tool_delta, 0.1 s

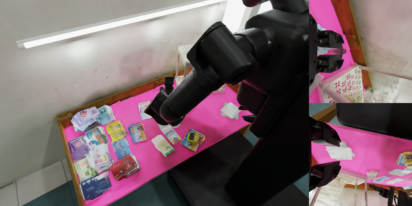R 504 844 707, -53 67 52, -47 -75 47, 44. L 79 871 941, 0 44 90, 100 0 0, 17. Camera 919, 0 73 68, 100 0 0

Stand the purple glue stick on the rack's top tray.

R500500500500500500501 L502500499500500500489
